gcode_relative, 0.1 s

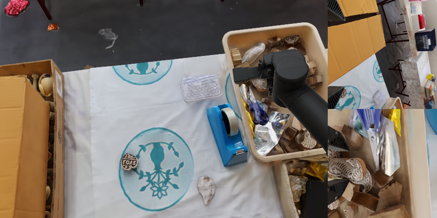R 605 -399 48, 12 -26 -96, 99 0 12, 53. L 269 430 451, 75 -33 -57, -40 -92 0, 108. Camera 207 10 949, 35 -3 -94, -7 -100 0

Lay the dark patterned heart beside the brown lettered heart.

T1 G91 G1 X3.8 Y7.3 Z20.1 A0.4 B-0.7 C2.3 S54.3
